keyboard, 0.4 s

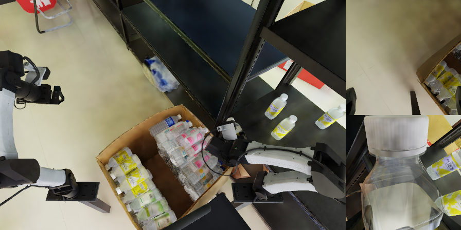R 289 788 416, 39 43 82, 80 -60 -6, 54. L -469 610 471, -1 89 46, 100 2 -1, 98. Camera 914, 1 84 54, 100 -1 0

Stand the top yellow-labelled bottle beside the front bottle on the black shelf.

R> d64 f5 w7 i13 e16 j7 x14
